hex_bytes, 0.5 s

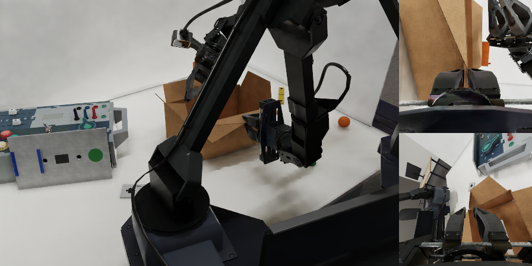R -18 412 780, -46 57 -68, -20 68 71, 17. L 119 461 742, -45 16 88, -7 -99 15, 2. Camera 586, 0 56 83, 100 0 0

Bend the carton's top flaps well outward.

7FF7FB7FF800800800BCE800800800800800800FFF
